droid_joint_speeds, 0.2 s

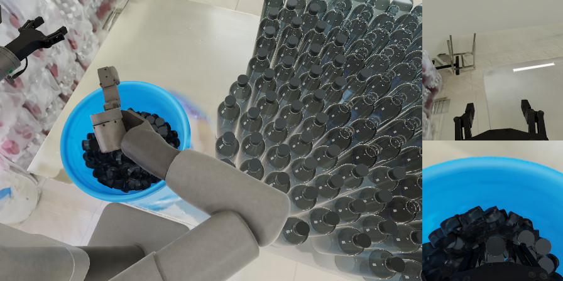R joints 86 40 -100 -115 124 33 -50, 424 -27 90, 43 30 -85, 57 -82 0, 29. L joints -12 11 -2 -117 -13 52 -4, 574 222 231, 97 -15 -21, -15 -99 0, 72. Camera 169 -362 799, 34 12 -93, 29 -96 -1

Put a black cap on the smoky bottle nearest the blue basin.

[0.32, 0.36, 0.24, -0.37, 0.30, 0.03, -0.15, 0.81, 0.00, 0.00, 0.00, 0.00, 0.00, 0.00, 0.00, 0.00]
